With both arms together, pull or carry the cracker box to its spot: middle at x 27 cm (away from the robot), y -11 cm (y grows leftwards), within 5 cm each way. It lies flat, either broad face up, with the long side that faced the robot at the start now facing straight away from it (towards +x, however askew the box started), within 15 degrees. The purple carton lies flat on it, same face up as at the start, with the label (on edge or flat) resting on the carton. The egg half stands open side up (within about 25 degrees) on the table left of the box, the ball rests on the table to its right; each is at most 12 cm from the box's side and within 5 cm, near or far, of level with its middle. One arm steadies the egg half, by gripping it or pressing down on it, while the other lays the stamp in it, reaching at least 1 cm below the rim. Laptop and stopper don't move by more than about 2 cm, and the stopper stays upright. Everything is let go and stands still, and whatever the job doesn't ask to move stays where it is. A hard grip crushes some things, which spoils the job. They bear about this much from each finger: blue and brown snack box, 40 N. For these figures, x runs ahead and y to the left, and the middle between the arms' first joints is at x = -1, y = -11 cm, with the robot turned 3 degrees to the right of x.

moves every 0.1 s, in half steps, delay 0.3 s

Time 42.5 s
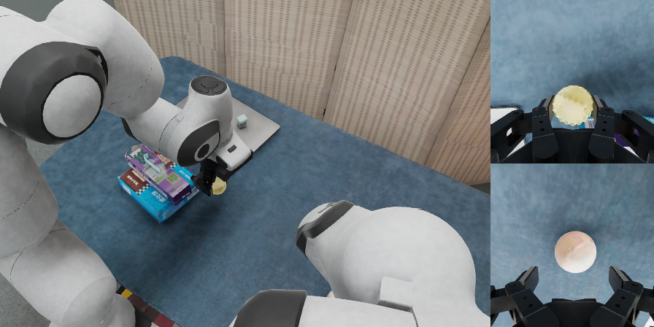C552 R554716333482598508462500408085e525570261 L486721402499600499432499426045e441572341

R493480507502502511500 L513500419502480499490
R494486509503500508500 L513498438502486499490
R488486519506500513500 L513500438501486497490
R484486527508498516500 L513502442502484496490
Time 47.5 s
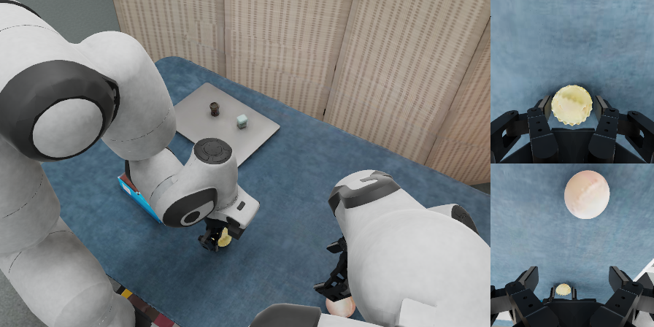C552 R543705342454587519461500408085e527569257 L489732373500600500449500414052e446573339

L507470507502500499511
L506450506
L506422525
L509402544
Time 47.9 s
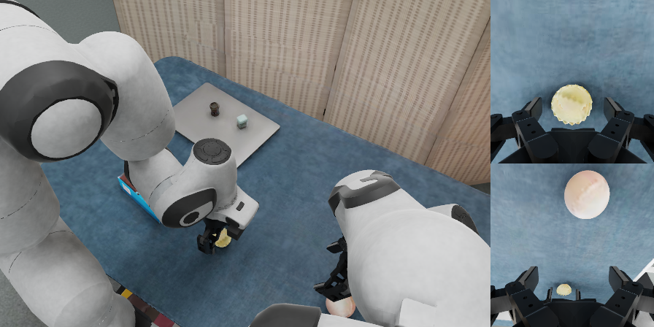C552 R543705342454587519461500408085e527569257 L489732373500600500449500414076e445573338

L514410583
L519428613
L522450633
L525472640493500500500
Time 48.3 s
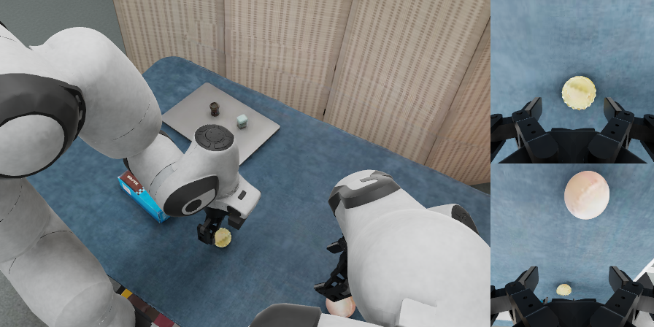C552 R543705342454587519461500408085e527569257 L489722377499600501448500415076e438570331

R483502511502500503500 L527488644489504497484
R470504519502500506500 L531502646485510495484
R439510538504500510500 L534514648478518488486
R411516558507502515500 L536522650473524484500
